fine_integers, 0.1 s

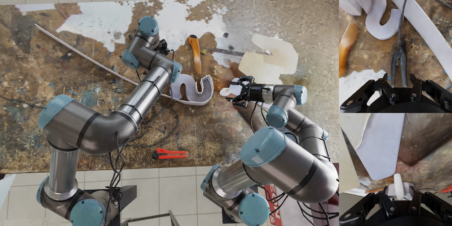R 489 -279 60, 25 72 -64, -94 33 0, 70. L 675 61 29, 1 0 -100, -46 89 0, 75. Camera 150 3 1333, 19 -1 -98, -3 -100 0
48916,-27866,6008,-13645,19165,6368,7020,67466,6051,2897,-7455,30457,-22,7451

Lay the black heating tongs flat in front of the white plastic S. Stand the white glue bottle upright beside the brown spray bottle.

49090,-26881,5160,-13634,19165,6388,3023,67371,6052,1692,-7550,30435,-20,3409
